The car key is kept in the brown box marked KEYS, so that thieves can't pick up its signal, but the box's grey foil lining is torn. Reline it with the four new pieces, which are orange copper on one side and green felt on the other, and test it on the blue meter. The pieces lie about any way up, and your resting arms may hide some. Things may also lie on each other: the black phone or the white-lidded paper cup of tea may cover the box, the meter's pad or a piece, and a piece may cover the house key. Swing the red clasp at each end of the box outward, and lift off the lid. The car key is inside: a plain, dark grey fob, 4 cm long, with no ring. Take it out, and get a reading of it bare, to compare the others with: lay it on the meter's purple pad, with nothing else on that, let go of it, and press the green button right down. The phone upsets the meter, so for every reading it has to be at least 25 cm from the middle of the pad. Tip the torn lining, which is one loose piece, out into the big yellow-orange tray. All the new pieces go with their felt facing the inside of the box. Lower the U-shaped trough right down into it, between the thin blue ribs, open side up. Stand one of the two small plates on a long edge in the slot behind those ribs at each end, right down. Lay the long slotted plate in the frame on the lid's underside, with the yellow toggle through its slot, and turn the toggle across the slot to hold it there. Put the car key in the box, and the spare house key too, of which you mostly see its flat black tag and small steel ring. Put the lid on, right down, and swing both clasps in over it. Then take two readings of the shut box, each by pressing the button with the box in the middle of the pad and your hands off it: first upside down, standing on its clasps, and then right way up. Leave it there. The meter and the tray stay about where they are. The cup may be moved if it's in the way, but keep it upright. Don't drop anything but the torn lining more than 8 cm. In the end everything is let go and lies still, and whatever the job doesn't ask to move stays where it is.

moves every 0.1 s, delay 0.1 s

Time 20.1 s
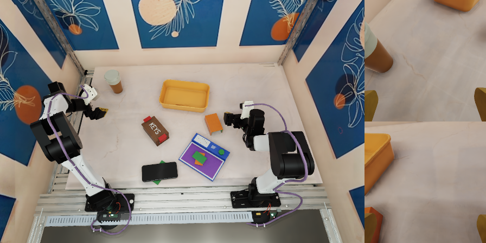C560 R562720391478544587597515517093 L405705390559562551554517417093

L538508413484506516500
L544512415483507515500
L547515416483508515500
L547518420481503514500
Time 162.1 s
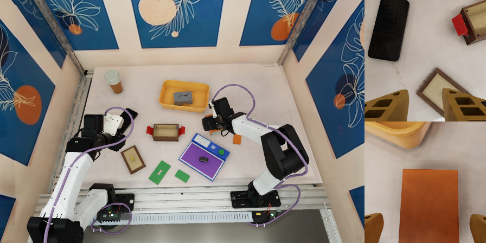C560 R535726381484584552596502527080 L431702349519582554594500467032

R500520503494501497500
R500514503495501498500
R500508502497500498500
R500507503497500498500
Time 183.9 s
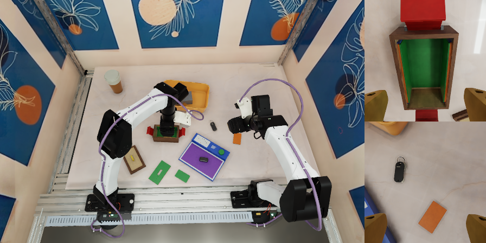C560 R559702367479582553593501536074 L481717368495600498496498400073

L500497501
L500497501
L500498501
L500498501
L500498501
L500498501
L500498501
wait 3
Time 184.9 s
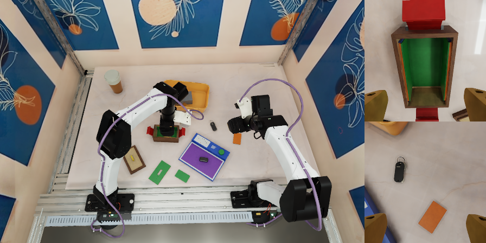C560 R559702367479582553593501536074 L481716368495600499496499400073

hold
L514492488502506492500
L527483475505512483500
L535485454504518479495
L544490439502523477495
L545505433499524478492
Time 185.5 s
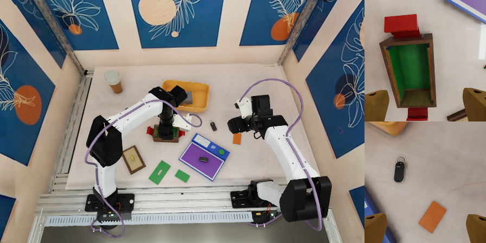C560 R559702367479582553593501536074 L484711358506600503487504401070

L543517433496524480492
L542525436497523482492
L545527439499523481494
L541533447500520482500
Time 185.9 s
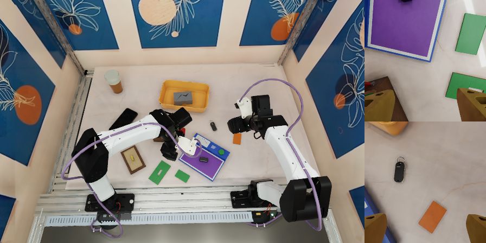C560 R559702367479582553593501536074 L492716335519598497464504407059

L537539455501516483500
L517542467498510491500
L500542473496506499500
L500526485496503499500
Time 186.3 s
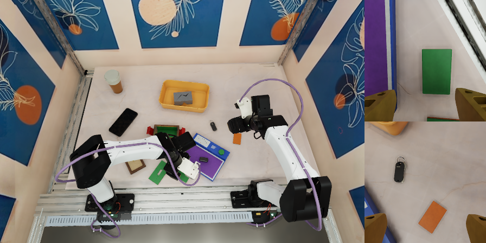C560 R559702367479582553593501536074 L496729320524597492450505414057

L504516491497502498500
L508510494497502497500
L507510494497502498500
L506510493496502499500
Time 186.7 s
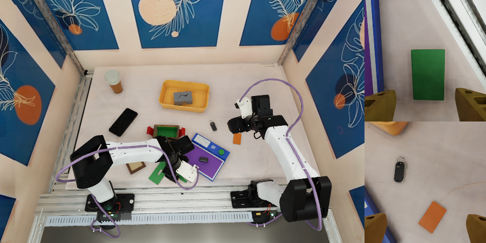C560 R559702367479582553593501536074 L495731319524597492449505414057

L505510492496502499500
L504510493497502500500
L502509494
L500506497
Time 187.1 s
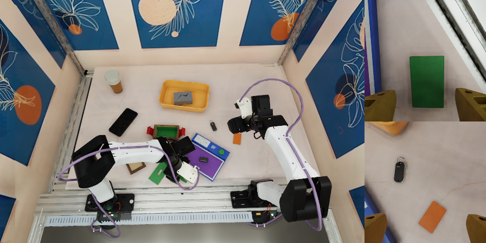C560 R559702367479582553593501536074 L496733317525596489448504415057

L500502499
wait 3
L500503500499499501500
L501506500498499503500
L501507500498500504500
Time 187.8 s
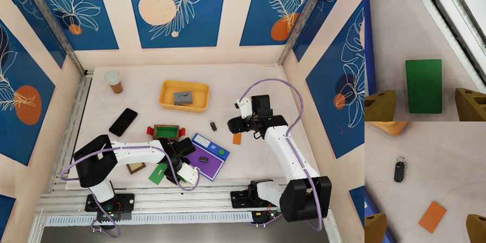C560 R559702367479582553593501536074 L496735316524596488448502415057

L502505501498500503500
L504500502
L506499503
L505500503
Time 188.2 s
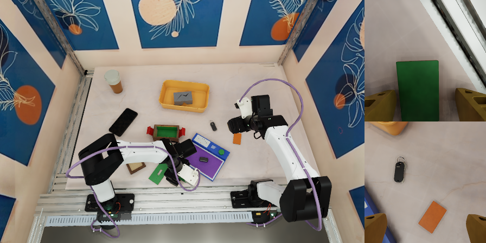C560 R559702367479582553593501536074 L496738316521597486448499415057

L504501503
L504501503
L504501503
L504501503500499500492
L504501503500499500492
L502501502500499500484
L500501501500500501484
L499500500500500501484
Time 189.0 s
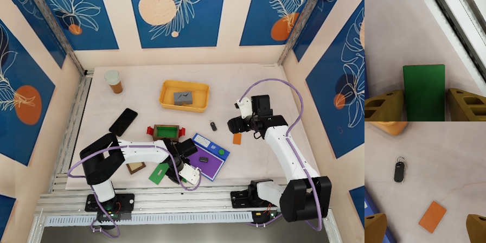C560 R559702367479582553593501536074 L497738317522596486448500415040

L498500500500499501485
L498500501500499501486
L498500501500499501492
L498500501500499501492
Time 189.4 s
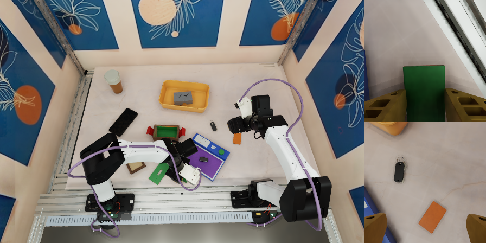C560 R559702367479582553593501536074 L498738317523596486448500415036

L499500501500500501492
hold
hold
hold
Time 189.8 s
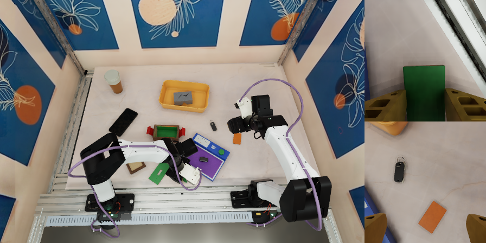C560 R559702367479582553593501536074 L498738317523596486448500415036

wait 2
L499482501502500499490
L500463502503501497490
L502448510510508489490
L506434519517515480490
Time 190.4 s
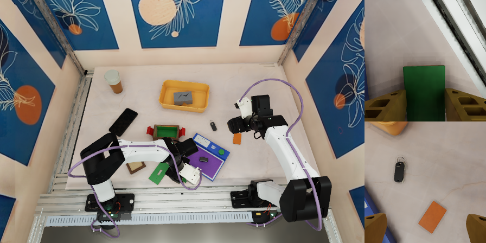C560 R559702367479582553593501536074 L497735317521597486447499415036

L507432523521518474490
L506437526522518472490
L505447525521517473490
L506453522521518473490
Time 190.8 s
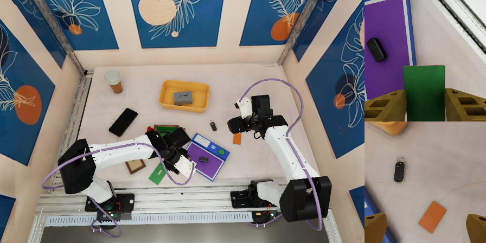C560 R559702367479582553593501536074 L498718323540591497440525424036

R482495495502484500500 L509455521521518471490
R463490491504468501500 L512453521523518469490
R447485487507457501500 L512453521524518467490
R435482483507450502500 L513453521525519466490
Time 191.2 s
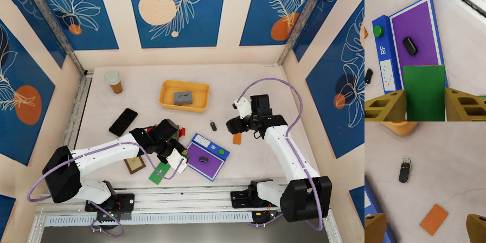C560 R555700366473581552588499548074 L498710330558581504438547437036

R434483480506449502507 L512454521525519466490
R437484478505449502507 L511454521526519466490
R439486476504450502507 L510451520528519466490
R440487473503450502500 L508448519530518465490
